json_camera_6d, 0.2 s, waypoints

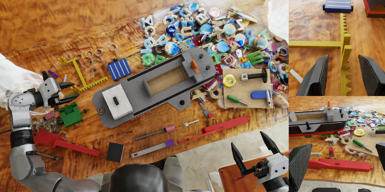R 279 121 685, -34 -83 45, 94 -33 11, 82. L -231 -20 839, 78 -25 58, 44 87 -22, 37. Camera 846, 0 -23 -97
{"right": {"position": [0.279, 0.121, 0.685], "rotation": [-0.057, -0.456, -0.888, 0.938, -0.328, 0.109], "gripper": 0.082}, "left": {"position": [-0.231, -0.020, 0.839], "rotation": [0.449, -0.421, -0.788, 0.440, 0.872, -0.215], "gripper": 0.037}}

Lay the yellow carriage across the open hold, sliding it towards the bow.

{"right": {"position": [0.279, 0.121, 0.685], "rotation": [-0.057, -0.456, -0.888, 0.938, -0.328, 0.108], "gripper": 0.082}, "left": {"position": [-0.224, -0.025, 0.835], "rotation": [0.453, -0.387, -0.803, 0.425, 0.886, -0.187], "gripper": 0.036}}
